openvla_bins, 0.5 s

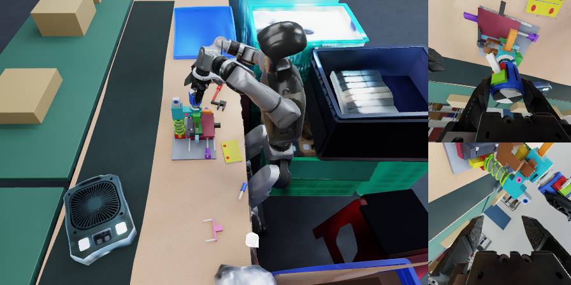R -105 -247 1165, -57 78 -26, 40 -2 -92, 65. L -65 -167 1046, -27 66 71, 29 75 -59, 46. Camera 948, 0 -61 -79

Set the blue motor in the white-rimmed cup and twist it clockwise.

128 128 128 128 128 128 206 128 132 133 128 128 128 0
